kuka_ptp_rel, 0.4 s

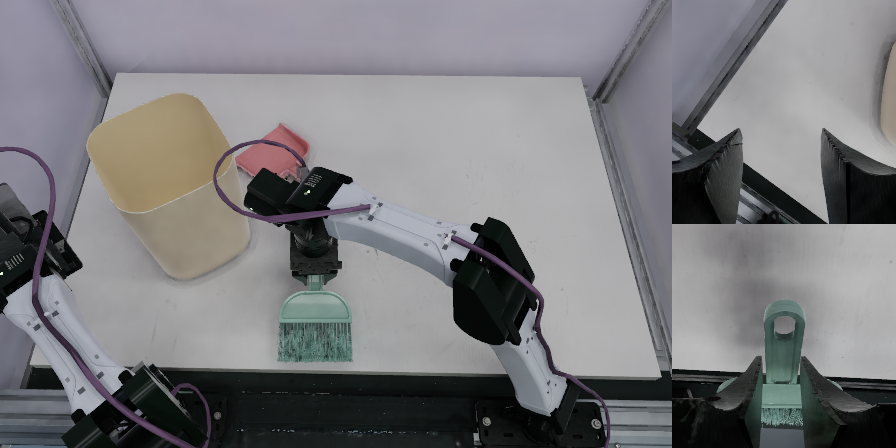R joints 60 123 112 -71 10 57, 216 64 111, 21 2 -98, 4 -100 -1, 24. L joints 46 55 48 -40 6 5, 191 482 177, 55 42 -72, 61 -79 1, 55. Camera -173 12 956, 50 2 -87, 2 -100 -1

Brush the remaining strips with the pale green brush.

R: PTP_REL {A1 -7.95, A2 -8.63, A3 -14.31, A4 28.84, A5 9.27, A6 -17.72}
R: GRIP(0.0)
